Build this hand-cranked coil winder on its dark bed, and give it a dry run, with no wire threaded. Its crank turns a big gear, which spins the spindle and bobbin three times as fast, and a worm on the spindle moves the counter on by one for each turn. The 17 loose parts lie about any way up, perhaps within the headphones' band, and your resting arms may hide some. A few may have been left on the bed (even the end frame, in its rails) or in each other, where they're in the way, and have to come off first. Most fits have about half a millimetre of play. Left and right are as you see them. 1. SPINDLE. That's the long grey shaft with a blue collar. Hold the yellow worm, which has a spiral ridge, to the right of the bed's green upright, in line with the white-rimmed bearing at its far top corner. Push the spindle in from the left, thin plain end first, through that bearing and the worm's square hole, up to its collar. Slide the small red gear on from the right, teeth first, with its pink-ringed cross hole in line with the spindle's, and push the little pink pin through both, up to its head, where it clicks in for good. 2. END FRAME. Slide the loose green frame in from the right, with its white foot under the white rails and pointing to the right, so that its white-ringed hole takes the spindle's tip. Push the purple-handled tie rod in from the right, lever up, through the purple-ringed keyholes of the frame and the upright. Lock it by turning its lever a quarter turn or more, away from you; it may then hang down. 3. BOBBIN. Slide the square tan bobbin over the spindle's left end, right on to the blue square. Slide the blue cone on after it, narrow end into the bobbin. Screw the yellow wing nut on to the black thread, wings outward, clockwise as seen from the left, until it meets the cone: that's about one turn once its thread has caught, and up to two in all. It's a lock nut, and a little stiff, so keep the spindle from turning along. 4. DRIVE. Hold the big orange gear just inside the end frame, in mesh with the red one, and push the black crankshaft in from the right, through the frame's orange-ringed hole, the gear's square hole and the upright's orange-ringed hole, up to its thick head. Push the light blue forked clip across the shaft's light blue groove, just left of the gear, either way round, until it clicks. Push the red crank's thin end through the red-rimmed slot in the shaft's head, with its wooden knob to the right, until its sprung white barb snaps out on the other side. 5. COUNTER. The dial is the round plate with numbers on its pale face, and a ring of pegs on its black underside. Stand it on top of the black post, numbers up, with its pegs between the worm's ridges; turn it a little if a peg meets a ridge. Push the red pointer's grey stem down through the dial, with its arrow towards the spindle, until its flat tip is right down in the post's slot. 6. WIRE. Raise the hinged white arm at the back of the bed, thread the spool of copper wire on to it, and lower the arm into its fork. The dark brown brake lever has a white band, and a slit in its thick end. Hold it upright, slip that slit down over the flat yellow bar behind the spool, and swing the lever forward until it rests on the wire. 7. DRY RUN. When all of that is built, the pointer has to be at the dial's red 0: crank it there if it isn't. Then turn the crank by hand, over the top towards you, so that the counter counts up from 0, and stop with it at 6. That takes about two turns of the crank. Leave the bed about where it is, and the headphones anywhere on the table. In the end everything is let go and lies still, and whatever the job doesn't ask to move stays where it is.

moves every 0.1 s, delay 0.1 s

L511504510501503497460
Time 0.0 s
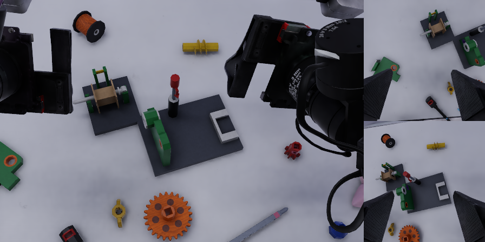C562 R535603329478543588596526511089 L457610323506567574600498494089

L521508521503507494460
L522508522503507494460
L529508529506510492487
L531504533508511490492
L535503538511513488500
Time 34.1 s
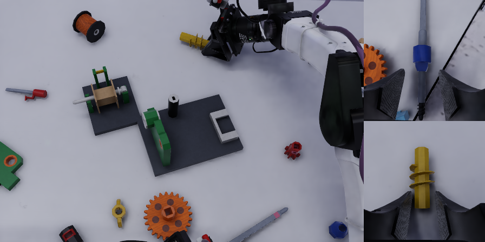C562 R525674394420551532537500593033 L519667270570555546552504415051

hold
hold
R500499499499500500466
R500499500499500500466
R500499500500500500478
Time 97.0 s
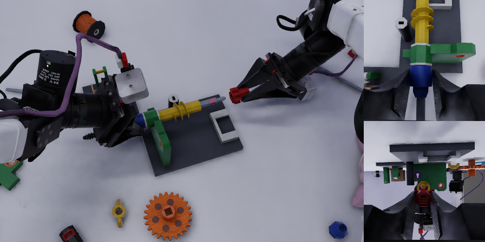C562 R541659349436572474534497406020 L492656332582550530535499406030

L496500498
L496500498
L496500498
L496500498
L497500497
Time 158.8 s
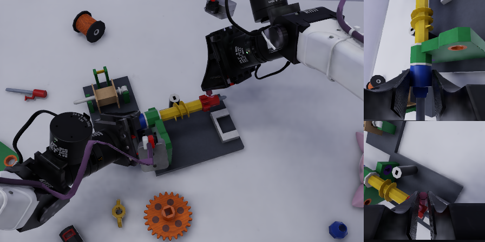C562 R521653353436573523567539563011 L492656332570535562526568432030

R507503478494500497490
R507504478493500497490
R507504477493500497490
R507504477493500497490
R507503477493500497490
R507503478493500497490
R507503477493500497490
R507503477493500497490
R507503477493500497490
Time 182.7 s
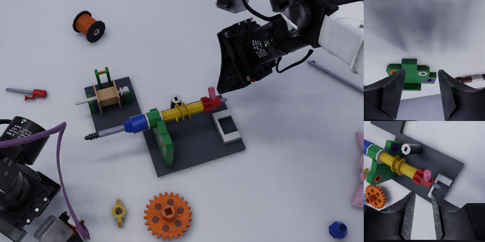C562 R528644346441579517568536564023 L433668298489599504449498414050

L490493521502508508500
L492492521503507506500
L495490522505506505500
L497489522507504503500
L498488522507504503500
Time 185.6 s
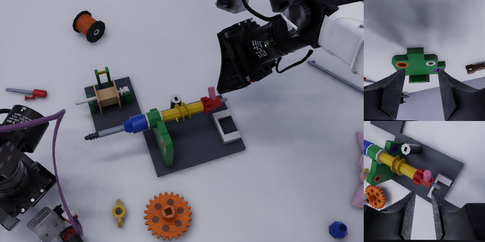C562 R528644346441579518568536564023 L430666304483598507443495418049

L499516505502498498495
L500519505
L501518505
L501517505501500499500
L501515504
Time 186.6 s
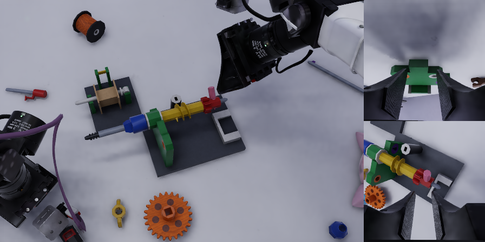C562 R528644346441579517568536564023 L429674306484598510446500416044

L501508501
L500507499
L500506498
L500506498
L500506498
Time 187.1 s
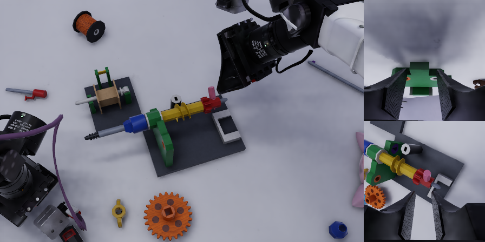C562 R528644346441579517568536564023 L429674307485598511446501416044

L500506498
L500504498
hold
hold
hold
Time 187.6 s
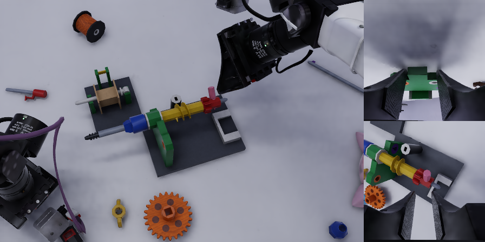C562 R528644346441579517568536564023 L429676306484598509444499417044

hold
L500499500500500499460
L500499500500500499460
L500499500500500500469
L500499500500500500473
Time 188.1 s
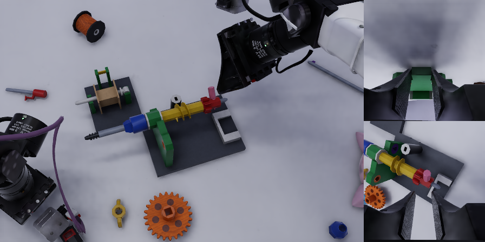C562 R528644346441579517568536564023 L429676306485598509444499417028

L500499500500499500473
L500499500500499500472
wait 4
R510490494501503498500 L501485500
R520480487503505497500 L501470501
R534468475507509495500 L509453508501499496490
R546451467511512494500 L517440518503499494490
R547447466513513494500 L521441520503498492490
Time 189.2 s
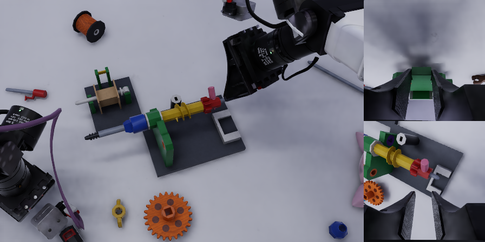C562 R533643341446582520572533561023 L431669307487599508444500417028

R543453468513512494500 L521448514501498492490
R539469469509511493500 L520455506499498493490
R528487476503508494500 L515469499498499495490
R529491475503509494500 L518469500498499495490
R530490473504510494500 L520467501499499493490
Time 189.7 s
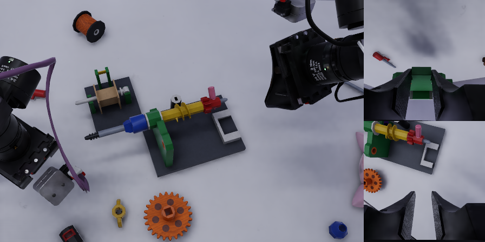C562 R547629331454580538580519556023 L437651314497599511447508416028

R536487466506511494500 L525460505500499492490
R528483474506509496500 L521468506501499493490
R528486474507510496500 L525472504499499491490
R528493471506510495500 L529476501497499490490
R534499465505512494500 L536471504498499487490
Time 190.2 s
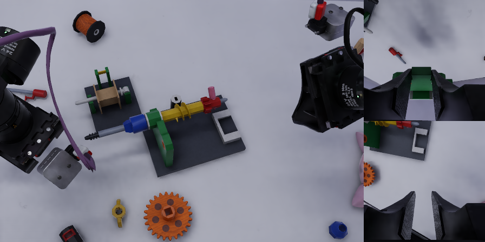C562 R556625321463580548586511549023 L444640316506599511449513415028

R527495473505510495500 L531475505500499489490
R524494478505509496500 L534478504499499487490
R520499480504508496500 L538482503497498486490
R522505478502509495500 L547481506497499483490
R517502482502507496500 L554481508497499481490
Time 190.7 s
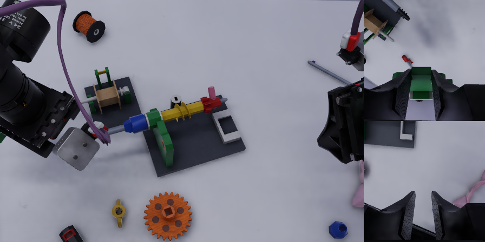C562 R564625311472578556591504541023 L455632318520598508453517414028

R512498490502505498500 L556483507496499480490
R507499496501504499500 L556485506496500480490
R505501498499503499500 L557486505495500479490
R504501498 L558485504495501479490
R503500498 L560483506496501478490
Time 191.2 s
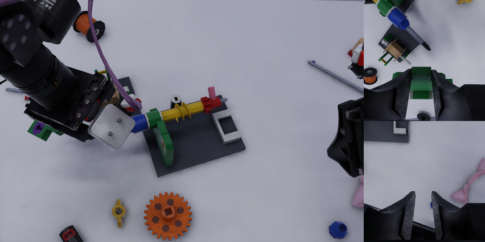C562 R567625308476577558593501537023 L472629319538592501457519412028

R503499499 L562481506496501478490
R502499499 L563480504495502477490
L562479503495502478490
L562477500494503477490
L563476498493504477490
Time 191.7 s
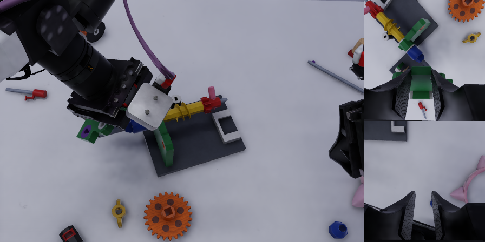C562 R568625307477578558593500536023 L489627319555583493461518410028

R500498500 L560475496493505478490
R500498501 L561474494492506478490
R500498501 L561473491491506477490
R500498501 L557473490491506478490
R499498501 L557473486490507478490
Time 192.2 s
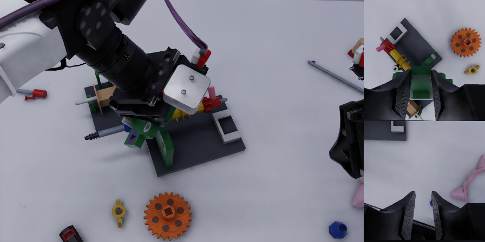C562 R568625307477578558593500536023 L506623317568571482461514409028

R499498501 L558472485489509478490
L553473486490509479490
L555478483489510479490
L555483480487511479490
L549483482489510481490
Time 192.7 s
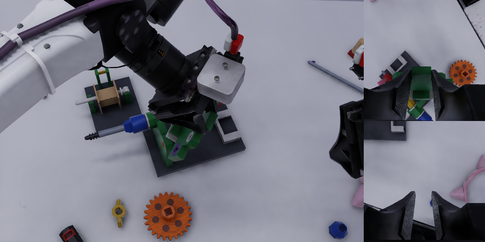C562 R568625307477578558593500536023 L522621313577556468457507410028

L548492482489511481490
L545498482490512481490
L543501482490512481490
L538514479490512483490
L532524478490512485490
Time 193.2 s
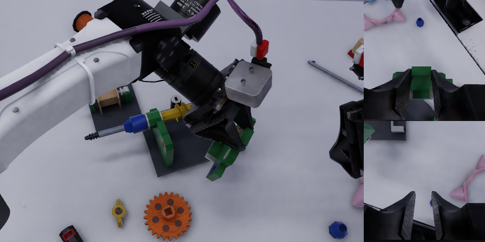C562 R568625307477578558593500536023 L535624308580540455450501413028

L528528478490512485490
L523515484494510486490
L519511484495509486490
L516507483497509487490
L514507481496509487490
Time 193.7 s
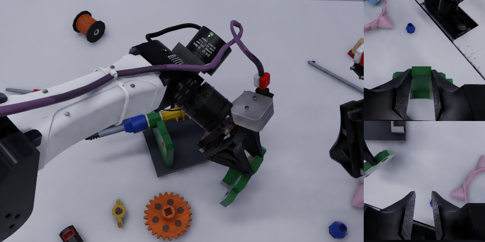C562 R568625307477578558593500536023 L541638303579530446445495417028

L513507481496509489490
L512503484497508490490
L510502487498507491490
L508500489498506491490
L507501489498506492490
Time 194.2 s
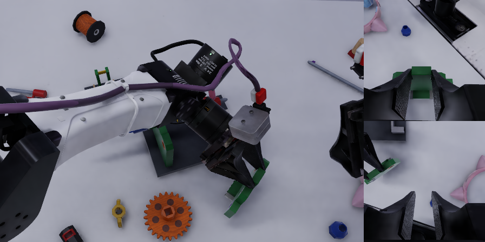C562 R568625307477578558593500536023 L542644300578525443442495419028

L507502488498506493490
L507502489498506493490
L506502488498506493490
L506502487498506493490
L506499488498506494490
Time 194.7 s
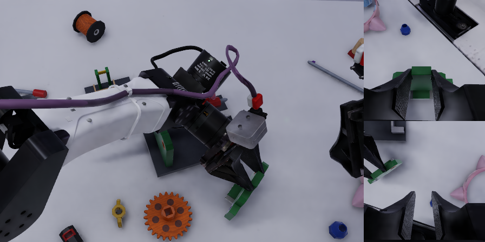C562 R568625307477578558593500536023 L543647300578524442441495419028

L506497488498505494490
L507494489499505494490
L506492489499505494490
L506491489499506494490
L506491490499505494490
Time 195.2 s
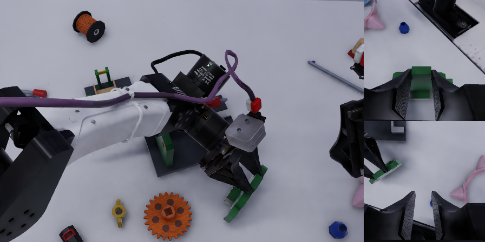C562 R568625307477578558593500536023 L543649299578523442441495419028

L506491491499505494490
L504493495500503495490
L502496498500502497490
hold
hold
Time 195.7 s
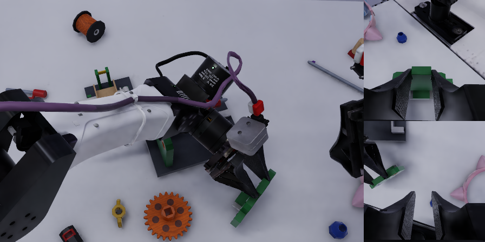C562 R568625307477578558593500536023 L544646297576518438437498422028

L499502501
L499502501
L499502501
L499502501
L499502501
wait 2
L499504501
L499507502499500501490
L499508502
L500509502
L500506502
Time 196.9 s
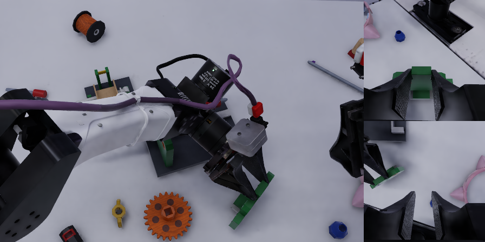C562 R568625307477578558593500536023 L544649296576518437437496423028

L501503502
L501504502
L501504502
L500504502
L500504502
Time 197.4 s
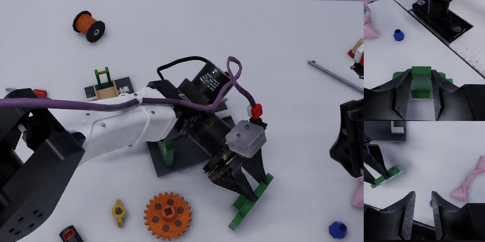C562 R568625307477578558593500536023 L544649296575518437436496423028

L500504502
L500504502
L500504502
L500504502
L500504502
L500504502
L500503502
L500503502
L500500500500500500490
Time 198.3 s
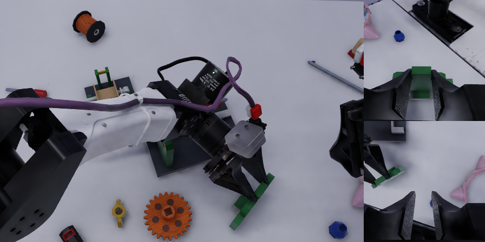C562 R568625307477578558593500536023 L544649296575517436436497423028

hold
hold
hold
L500500500500500500519
L500500500500500500519
L500500500500500500518
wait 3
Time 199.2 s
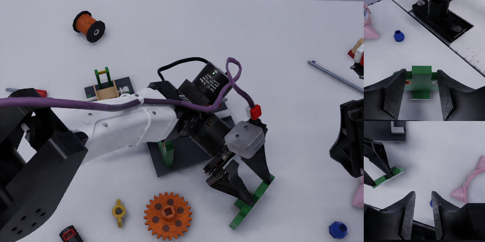C562 R568625307477578558593500536023 L545650296575517436436497424046

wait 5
R498504499499493496511 L492497506
R495507498498486492511 L485496512
R493510497497480488508 L480494517
R491512496496475486500 L478493519
R492512494496474485500 L473492516499496506500
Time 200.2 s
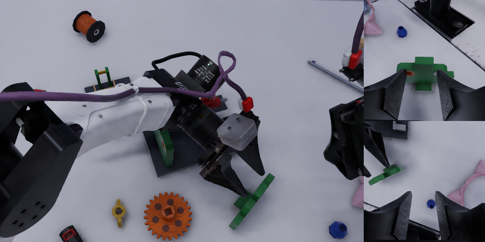C562 R567626308476579556589496545034 L541649301576518438437499423046

R494513493495473484500 L469491511499493513500
R494513491495472485500 L465488510499488518500
R494512491496472485500 L462481513502485520500
R494513491495472485500 L459474514504482520500
R493512490495471485500 L459472517504481520500
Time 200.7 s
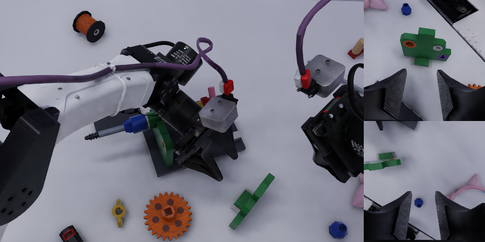C562 R563630308473585545570485570034 L530649308579530446447490416046

R493512490495471485500 L458477516502479521500
R494512490495471485500 L458483515500477521500
R494512489495471486500 L457488512499476521500
R495512489495471486500 L456487511499475520500
R494511489495470487500 L457484512500474518500
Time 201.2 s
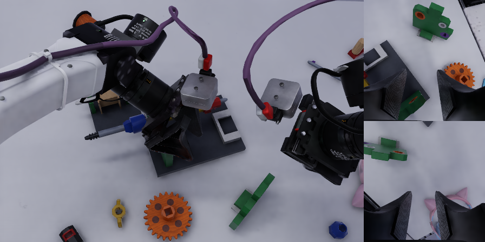C562 R559633307473591533541480589034 L516643315581550468472485405046

R494511488494470487500 L456484511500473517500
R494511488494470487500 L455484510500473516500
R494511487494470487500 L456485509500472515500
R494512486494470488500 L456486508500472514500
R494511486494470488500 L455488507500471513500
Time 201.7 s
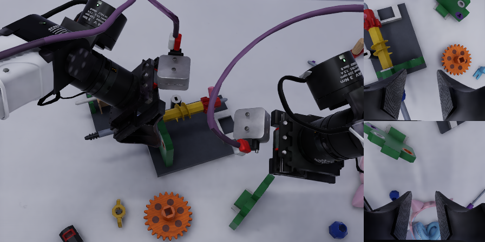C562 R554637306476595522507479598034 L500638319576565492504484401046

R494511486494470488500 L455488506500470512500
R494511486493469488500 L455488506501470511500
R494511485493469488500 L455487504501469510500
R495511484493469489500 L456487504502469509500
R495511483493469489500 L455488503502469508500
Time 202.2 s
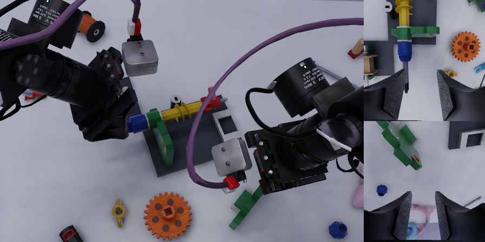C562 R550640305480597511471483594034 L485635321565574516537488408046

R495510483493469489500 L456489502502469507500
R495511482492469489500 L456490501502468506500
R495511482492469489500 L457490500503468505500
R500508484492477491500 L468491500503476504500
R502507484493479492500 L471491501503478503500
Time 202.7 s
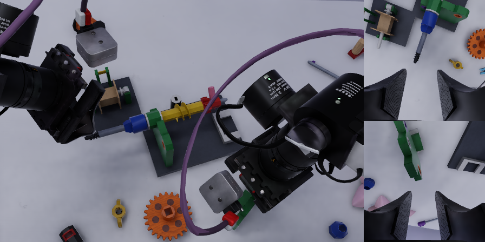C562 R544643302487599502440490580034 L470632321550578537566493425046

R503506484493482492500 L474492501503480502500
R502506483493482492500 L474494500503480502500
R503506484493485492500 L478494500503483502500
R506505486493490493500 L482492501504485501500
R509503487494493494500 L484493501504486501500
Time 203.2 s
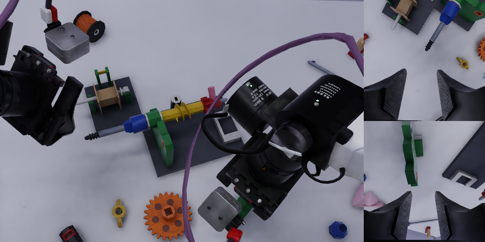C562 R542645302490599498427494568034 L462630321539579547579497439046

R509502487494495495500 L484495500503487501500
R509502487494496495500 L485493501504488501500
R509503487495497495500 L485492502504488500500
R508502488495498495500 L485493501504488500500
R507502491496498496500 L487494501504490500500
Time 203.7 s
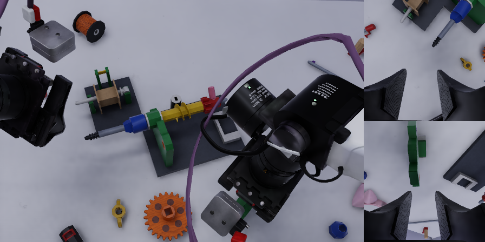C562 R542645300492600496424496565034 L458630320533579552585499448046

R505502494497499497500 L491494502503492500500
R503501497 L494494503503494500500
L495494503503495500500
L496494503503496500500
L496494503503496500500
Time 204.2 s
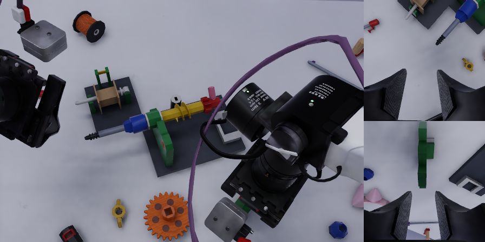C562 R544645298495600493423501564034 L456630320531578554588499452046

L497495503503497500500
L498495503503498500500
L499497503
L500498503
L501499503
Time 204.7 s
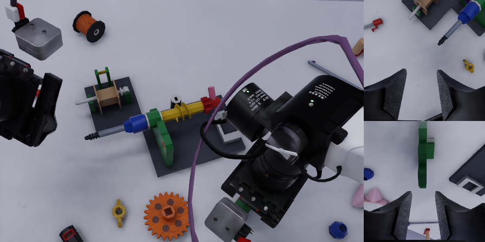C562 R544645298495600493423501564034 L455628320529578556589500454046

L501499502
hold
hold
hold
hold
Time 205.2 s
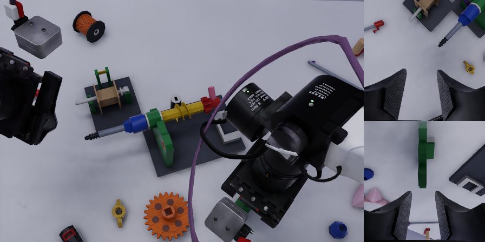C562 R544645298495600493423501564034 L455628320529577557589500455046

hold
R499508498501501500494
R499515497501501500494
R499517495
R501518495
R501516496
R501515496
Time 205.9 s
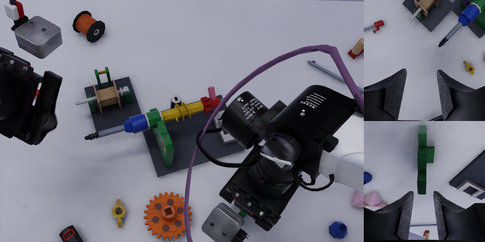C562 R543649297495600493423501563029 L455628320529577557589500455046

R502514496
R501513496
R502513496
R502514496
R503513496
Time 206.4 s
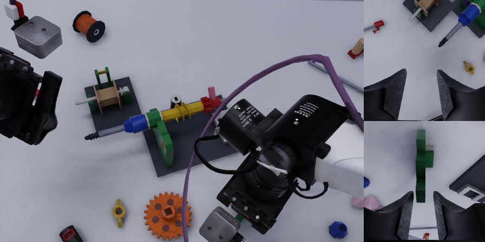C562 R543652297495600494423500564029 L455628320529577557589500455046

R503510497
R503508497
R503506496
R504506496
R504506495
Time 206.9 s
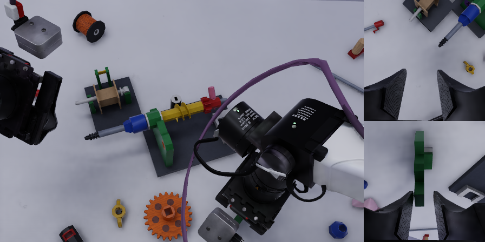C562 R542654297494600494423499564029 L455628320529577557589500455046

R504505496
R502503497
hold
hold
hold
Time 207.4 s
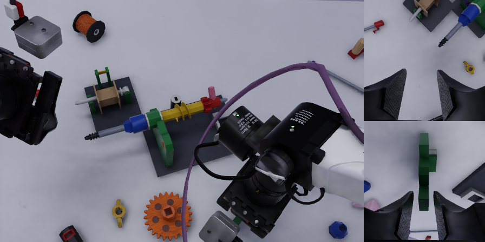C562 R543655296496600493423501564029 L455628320529577557589500455046

hold
R500500500500501500471
R500500500500501500471
R500500500500501500482
R501500500500500500488
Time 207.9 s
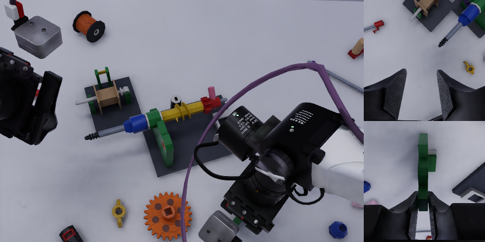C562 R543655296495600493424501565013 L455628320529577557589500455046

R501500500500500500488
R501500500500500500488
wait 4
R501486500
R501473500
R501469505500509500490
R501467511501517500490
R502474515502524501490
R505482515501529499490
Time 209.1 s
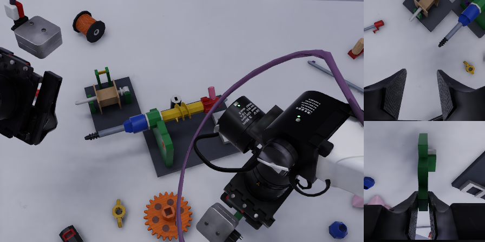C562 R543649297495600494428501570013 L455628320529577557589500455046

R506487516500531499490
R505488517501531499490
R504487518502532500490
R503487518502532500490
R502487518502532500490
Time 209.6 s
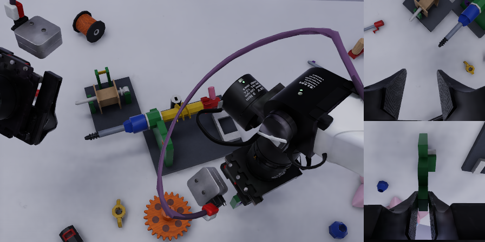C562 R545647301495600495456502590013 L455628320529577557589500455046

R502488518502532500490
R503489518502532500490
R503489517502532501490
R503489518503532501490
R502489518503532501490
